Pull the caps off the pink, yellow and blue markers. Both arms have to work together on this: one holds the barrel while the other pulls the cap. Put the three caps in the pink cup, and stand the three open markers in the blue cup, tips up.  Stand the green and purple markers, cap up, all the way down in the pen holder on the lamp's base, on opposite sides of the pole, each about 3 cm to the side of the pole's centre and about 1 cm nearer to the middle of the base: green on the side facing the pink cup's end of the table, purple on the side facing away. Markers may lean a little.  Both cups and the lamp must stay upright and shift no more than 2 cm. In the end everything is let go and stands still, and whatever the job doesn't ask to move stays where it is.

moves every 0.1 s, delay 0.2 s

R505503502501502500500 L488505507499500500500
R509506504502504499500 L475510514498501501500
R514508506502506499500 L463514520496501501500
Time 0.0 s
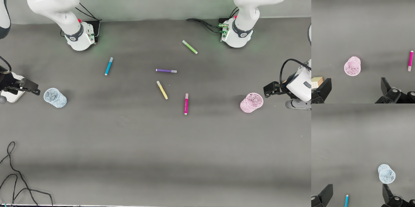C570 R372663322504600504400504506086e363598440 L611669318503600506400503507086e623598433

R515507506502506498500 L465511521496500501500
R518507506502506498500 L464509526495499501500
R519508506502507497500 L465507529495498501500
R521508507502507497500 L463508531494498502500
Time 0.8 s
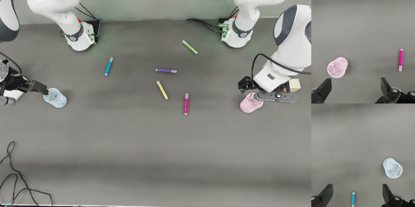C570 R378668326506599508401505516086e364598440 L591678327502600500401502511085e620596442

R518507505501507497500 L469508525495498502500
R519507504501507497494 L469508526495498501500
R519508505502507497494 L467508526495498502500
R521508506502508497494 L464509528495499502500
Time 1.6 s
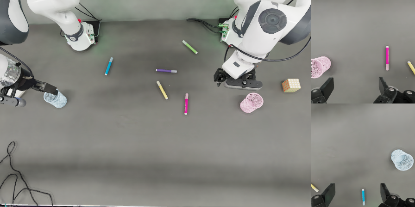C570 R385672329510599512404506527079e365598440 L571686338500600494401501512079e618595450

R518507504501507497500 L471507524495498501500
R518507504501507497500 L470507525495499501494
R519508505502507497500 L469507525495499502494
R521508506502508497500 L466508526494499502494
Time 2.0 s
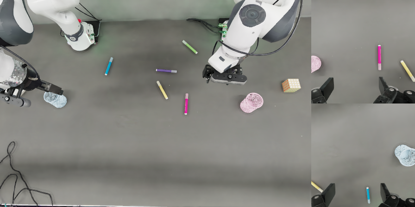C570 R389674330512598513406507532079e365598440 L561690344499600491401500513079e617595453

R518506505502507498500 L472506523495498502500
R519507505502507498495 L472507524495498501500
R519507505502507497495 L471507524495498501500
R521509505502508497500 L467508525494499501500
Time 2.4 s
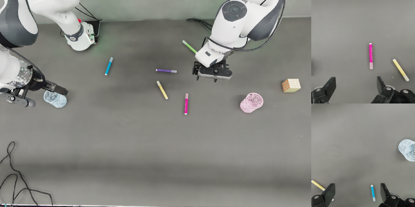C570 R393677332514598515408507538079e365598440 L550694350498599487401499513073e616595454

R518507504501506497500 L474506521495499501500
R518508505501507497500 L473507521494499501495
R519508505502507497500 L472508519494499500495
R521508507502508497500 L468510520493499500500
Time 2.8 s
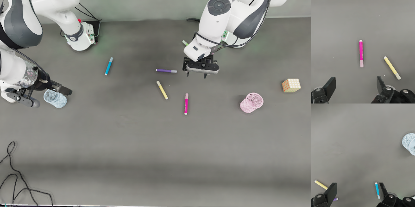C570 R397679333516597516410508543074e366598440 L540697356495599485401498514073e614595455

R518506506502507498500 L474509517494499500500
R519506505502507498500 L470511517495500500500
R520507505502507497500 L468513516495500500500
R521508506502508497500 L463516517495500501500
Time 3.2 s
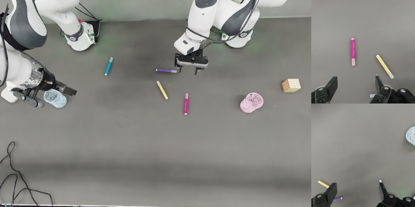C570 R401682335519597518413508548074e366598440 L531700363495598480401498514068e613595456

R518507505501507497500 L467514514496500501500
R518507505502507498500 L466515515496500501500
R519507506502507497500 L464514515496500501500
R521507506502508497500 L459514517496500502500
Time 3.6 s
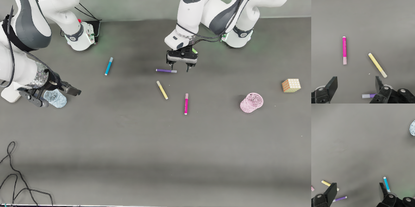C570 R405684336521596518416508553074e367598440 L522704369494597476401498515068e611595454

R518506505502507498500 L464511514497500502500
R518507505502507498494 L461511514497500502494
R519507506502507497494 L459511514497500502494
R521508506502508497495 L455513516496500502494
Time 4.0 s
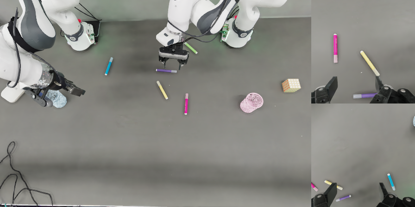C570 R409686338523595519419508558074e367598440 L513708374494596473401498516068e609596450

R518507505502507498500 L460511514497500502500
R518507505502507498500 L458512515498500502500
R520507505502507497500 L457512515498500502500
R521508506502508497500 L454513516497500502500
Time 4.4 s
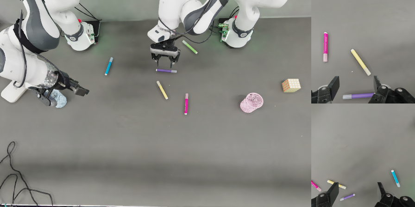C570 R412689340526595520422508562069e367598440 L504712380493595469401498516062e606598444

R518507505502507497500 L462511514
R518507505502507498500 L461511515497499501500
R519507506502507498500 L461512513497499501500
R521508506503508497500 L457512514496499501500
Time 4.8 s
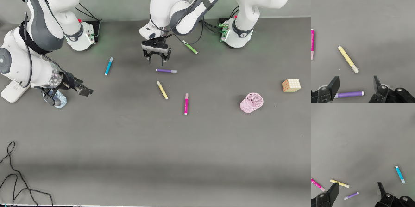C570 R416691341528594521426508567069e368598440 L493716386490594467402496518062e601601437

R519507505502507498500 L464511511496499501500
R518507505502507498495 L462512512496499500494
R519507505502507498495 L460513512496499500494
R521508506503508497500 L456513513495499501494
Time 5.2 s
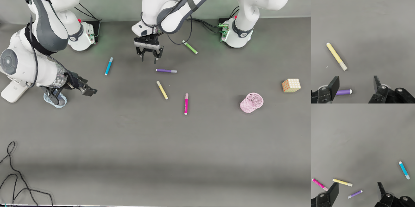C570 R420693343530593521430507571069e368598440 L483720392489593464402496519062e595605432

R518507505502507497500 L462511510496499501500
R518507505502507497500 L461512511496499501500
R518507505502507498500 L459513511495499501500
R520508506503508498500 L455513512494499501500
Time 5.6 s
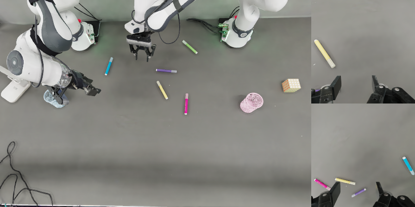C570 R424696344533592522434506575064e369598440 L473724398488592462402496519056e587610429

R518506505502507498500 L461511510495499501500
R519507505502507498500 L460512512495499501500
R519508506502508497500 L458512512495499502500
R520508506503508497500 L455513513494499502500
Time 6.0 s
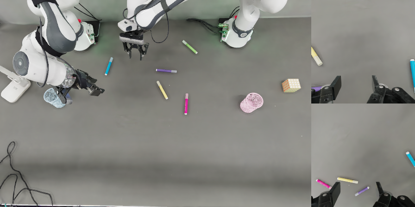C570 R428698346535591522438505578064e369598440 L463728403487590459402496520056e579616428

R517507506502507498500 L461510510495499502500
R518507505502507498500 L460512512495499501493
R519507505502508498500 L458512512494499501493
R521508506503508497500 L454513513494499502494
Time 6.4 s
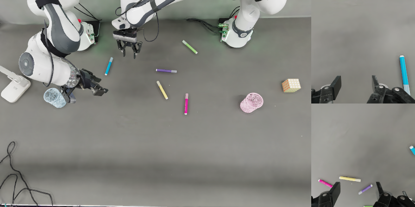C570 R432701347538590522443504582064e370598440 L454732409486589456402495522056e571622429

R518506506503507498500 L460510510495498502500
R517507506503507498494 L459512512495498502500
R518507505502508498494 L457512512494499502500
R520508506502508497495 L453512513493499502500
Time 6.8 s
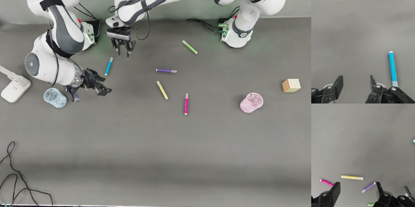C570 R436703349540589522447503585064e371598440 L444736414485588454403496522050e563631432

R518507505502507498500 L460510511494499502500
R518507506502507498500 L458512512494498502500
R518507506503508498500 L457512512494499502500
R519507506503508498500 L455512512494499503500
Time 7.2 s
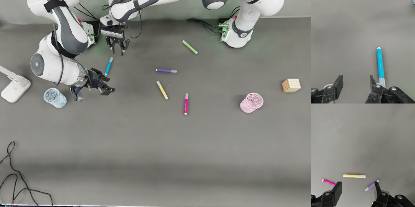C570 R440705351543588521452502588058e371598439 L434740420484586451403496523050e555640436

R517507505502507498500 L460510510495499502500
R516506504502506498500 L469515506495500501495
R515505504502506498500 L477518501496500500495
R513504504502506498500 L483518496496500500495
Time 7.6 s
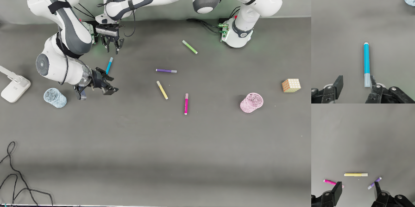C570 R444707352545587521457501590058e372599439 L424744426483584448403494522050e549651443

R512504503502505498500 L486516494496501500500
R511503503501505498500 L488512494496501500500
R510502502501504499500 L489508496497501500500
R510502502501504499500 L490505497497501500500
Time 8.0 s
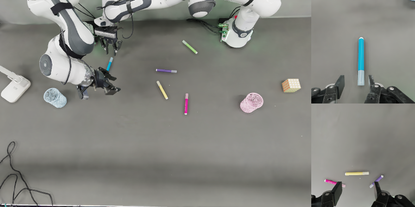C570 R446709353547586521460499592058e373599439 L421751427483583447403494522045e546660446

R510501502501504499500 L490503497497501500500
R510501502501504499500 L491503497496501500500
R509502502501504499500 L492504497496501500500
R508501502500503499500 L493502497496501500500
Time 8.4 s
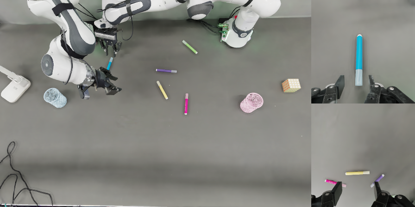C570 R447710354548586521462499593058e373599438 L419754427483583447403494522045e545665448

R507501501 L494499497497501500500
R507500501 L495497496497501500500
R507499501 L495495496497502500500
R506499501 L495494496497502500500
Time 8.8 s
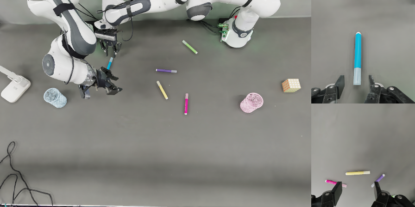C570 R448710354548586520463499593058e373599438 L419756427483583447403494522045e545667449

R505499501 L495495496497502500500
R503499501 L496496497
L497498498
hold
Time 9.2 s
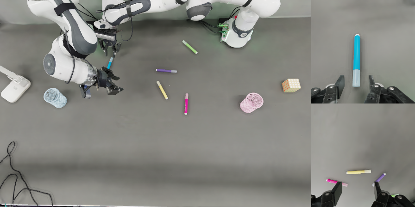C570 R449710354549585519464499593058e373599439 L418755427482582446403494523045e545668449

hold
hold
hold
hold
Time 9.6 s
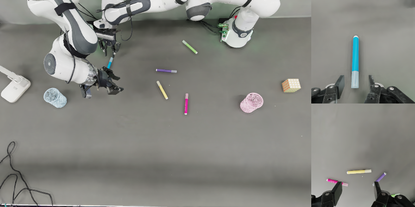C570 R450710354549585519465499594058e373599439 L417755426482582445403494523045e545669449

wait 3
L502505499500500499500
L502509498499500498500
L503512498
L501514499499500498500
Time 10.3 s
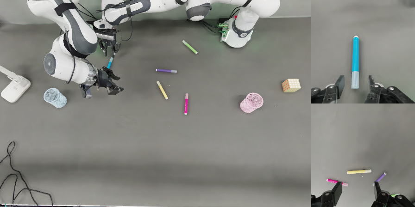C570 R450710354549585519465499594058e373599439 L417755426483582445403495523045e545669450

L500512500
L499510500
L499509500
L499509500
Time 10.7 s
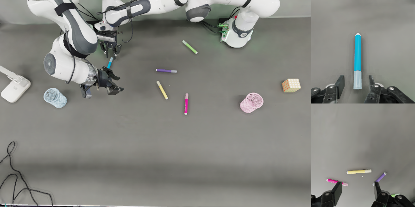C570 R450710354549585519465499594058e373599439 L418759425484581444403497524045e544672450

L499507500
L498505500
L498502501
L498501501
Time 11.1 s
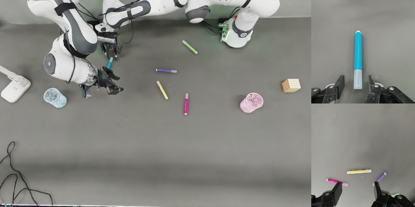C570 R450710354549585519465499594058e373599439 L419761425485581444403498523045e544674451

L498500501
L498500501
hold
hold
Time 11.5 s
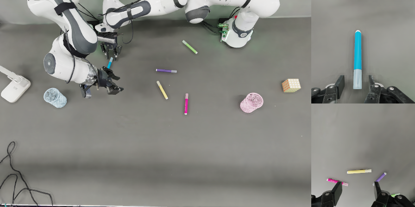C570 R450710354549585519465499594058e373599439 L418761425485581444403498523045e544675451

hold
hold
hold
L500502500
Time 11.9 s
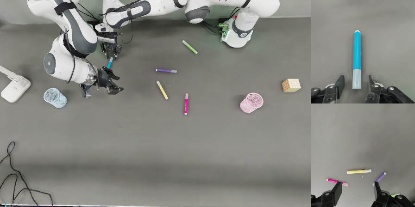C570 R449710354549585519465499594058e373599439 L418761425484581444403497523045e544675452

L500503500
L500505500
L500505501
L499506501
L499506501
L499507501
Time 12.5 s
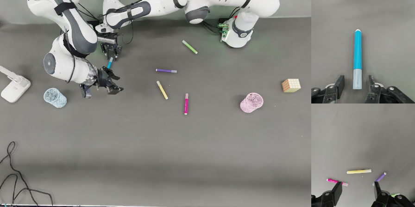C570 R449710354549585519465499594058e373599439 L418762425485581444403498523045e544676452

L499508501
L500509501
L500509501
L500500500500500500500
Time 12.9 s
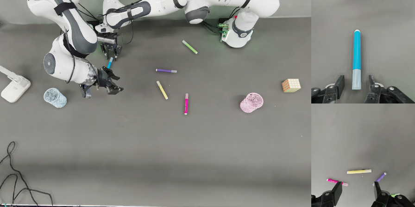C570 R449710354549585519465499594058e373599439 L418762425484581443403498523045e544677452

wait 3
L501499502
L501497504502500500500
L501497504
L501497503
L501497503
L501497503
L501497503
L502497503
L502498503
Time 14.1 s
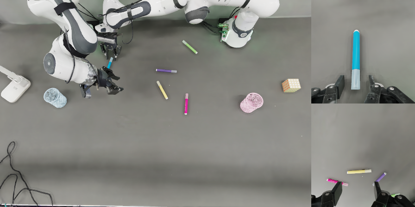C570 R449710354549585519465499594058e373599439 L418762425484581443403497524045e544677452

L503500503
L503502502
L504502501
L503502499
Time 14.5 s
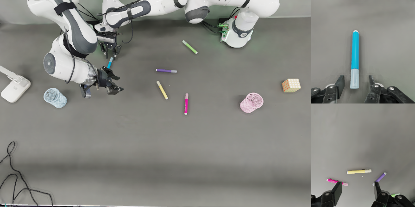C570 R449710354549585519465499594058e373599439 L417761426484581444403497524045e544676452

L502501499
hold
hold
hold
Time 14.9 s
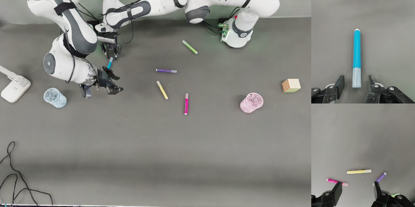C570 R449710354549585519465499594058e373599439 L418762426484582445403498524045e544675451

hold
hold
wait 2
L499500500500500500460
L499500500500500500460
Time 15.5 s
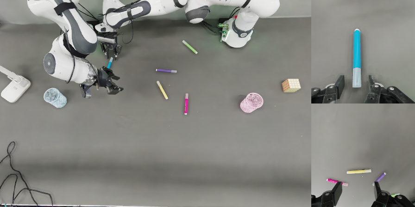C570 R449710354549585519465499594058e373599439 L418762426484582445403498524045e544675451

L499500500500500500460
L499500500500500500473
L499500500500500500484
L499500500500500500484
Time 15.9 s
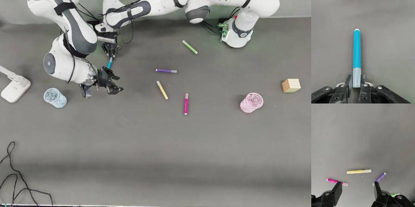C570 R449710354549585519465499594058e373599439 L418762426484582445403498524016e544675451

L499500500500500500484
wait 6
L503479497501498500490
L508457494503497500490
L518451485506493499490
L531452476509491498490
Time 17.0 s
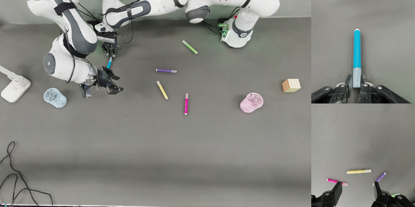C570 R449710354549585519465499594058e373599439 L418760426484582445403496523016e544673451

L541461470511489497490
L548471468512488496490
L552476469512487496490
L552479473512487496490
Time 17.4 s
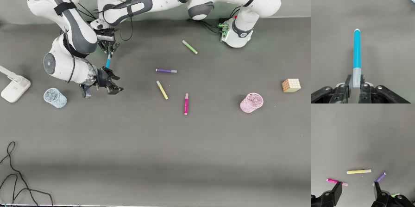C570 R449710354549585519465499594058e373599439 L421747420488587453401494514016e546662444

L552478476512486496490
L552476477512486496490
L549477479511487497490
L549475478513486497490
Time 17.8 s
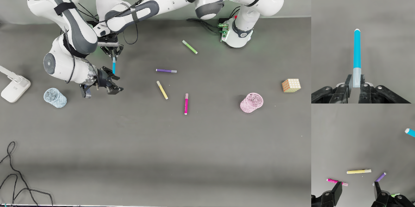C570 R449710354549585519465499594058e373599439 L431740411495593465400495501016e552651434

L551474477515484497490
L549474478517483497490
L546474479519483498490
L540477485520484499490
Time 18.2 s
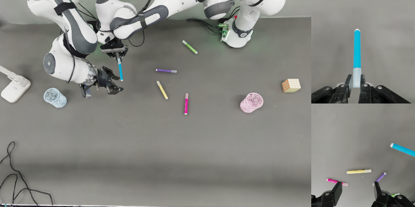C570 R449710354549585519465499594058e373599439 L440733404500598480401497486016e558643425

L535480491520485499490
L528484498520487499490
L523486503521487500490
L516488507521488501490
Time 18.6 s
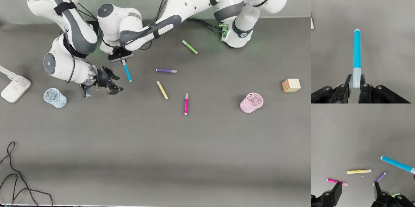C570 R449710354549585519465499594058e373599439 L448725398501600502405501468016e565638417

L512489509521488502490
L509491510522488502490
L507494511523487502490
L507496509523487502490
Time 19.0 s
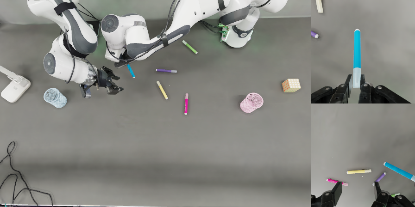C570 R449710354549585519465499594058e373599439 L451720399495596527411508455016e570638411

L506496507524486502490
L508495496524486503490
L510494485523485505490
L512494472519486506490
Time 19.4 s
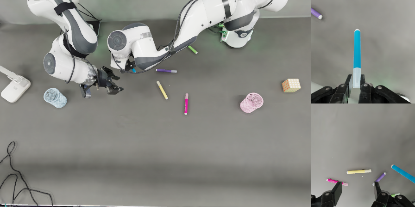C570 R449710354549585519465499594058e373599439 L451717400487587547416516448016e574640405

L514495463516488506490
L515495460513491507490
L510497473509494506490
L509498473507495506490
